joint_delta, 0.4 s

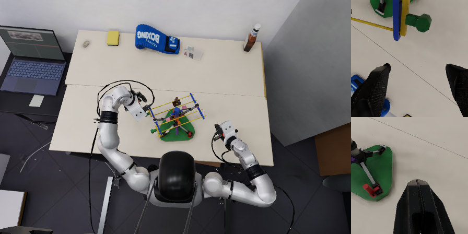R joints -119 -121 120 -38 88 17 10, 275 -176 172, 72 48 -50, 56 -83 0, 0. L joints -125 66 -114 41 -41 -53 -87, 327 185 247, 18 -21 -96, -56 78 -28, 59. Camera -13 14 1079, 33 1 -94, 6 -100 1

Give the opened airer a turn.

L486538402494488417540501
